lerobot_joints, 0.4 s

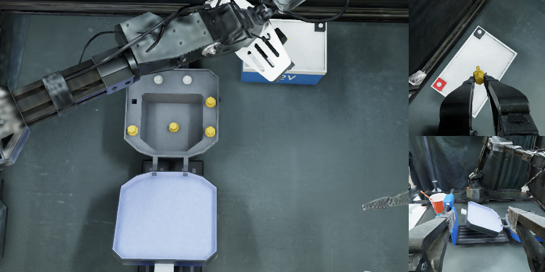R joints -1 -56 68 1 -15 -1, -1 -170 308, 1 100 4, 100 -1 1, 69. L joints 30 33 -22 1 40 -11, 312 -88 137, 31 -54 -78, -80 -59 10, 11. Camera 9 18 883, 19 1 -98, 2 -100 -1
{"right_j1.pos": -1.2, "right_j2.pos": -56.0, "right_j3.pos": 68.0, "right_j4.pos": 1.0, "right_j5.pos": -15.3, "right_j6.pos": -0.9, "right_grip.pos": 99, "left_j1.pos": 29.8, "left_j2.pos": 32.9, "left_j3.pos": -21.9, "left_j4.pos": 0.8, "left_j5.pos": 39.7, "left_j6.pos": -10.5, "left_grip.pos": 16}

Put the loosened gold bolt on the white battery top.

{"right_j1.pos": -1.2, "right_j2.pos": -56.0, "right_j3.pos": 68.0, "right_j4.pos": 1.0, "right_j5.pos": -15.3, "right_j6.pos": -0.9, "right_grip.pos": 99, "left_j1.pos": 30.6, "left_j2.pos": 39.1, "left_j3.pos": -24.9, "left_j4.pos": 1.0, "left_j5.pos": 31.0, "left_j6.pos": -1.8, "left_grip.pos": 0}
